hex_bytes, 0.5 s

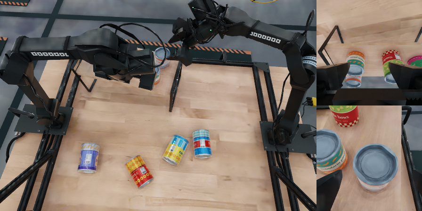R 55 583 529, -72 69 8, 11 0 99, 79. L -84 568 386, 13 91 40, -96 1 28, 79. Camera 810, 1 89 45, 100 -2 0

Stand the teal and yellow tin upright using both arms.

8008008008008008000009FE54D8A18B3A1F89A016
